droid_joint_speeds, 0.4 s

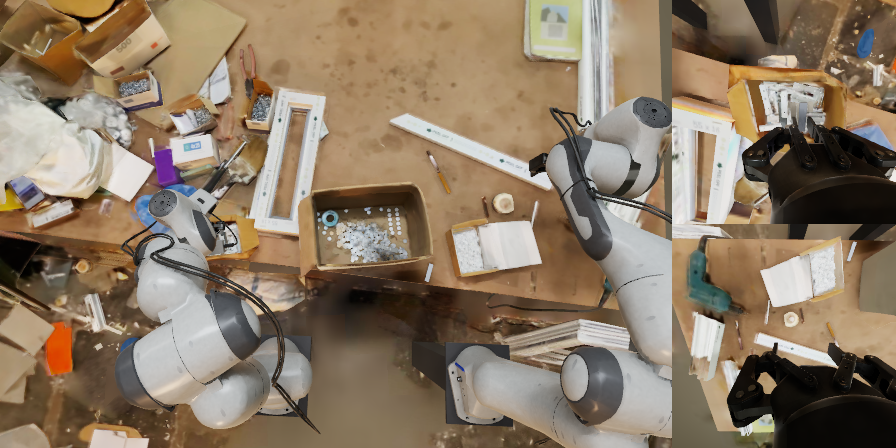R joints -9 -3 -1 -117 -1 115 -6, 530 -404 310, 0 0 -100, 8 100 0, 87. L joints 9 5 21 -148 -5 150 22, 375 537 82, -3 -1 -100, -18 98 -1, 24. Camera 174 135 1285, 20 1 -98, 4 -100 0

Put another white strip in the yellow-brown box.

[0.00, 0.00, 0.00, 0.00, 0.00, 0.00, 0.00, 0.00, -0.02, -0.47, -0.13, 0.02, 0.17, -0.54, 0.36, 0.73]
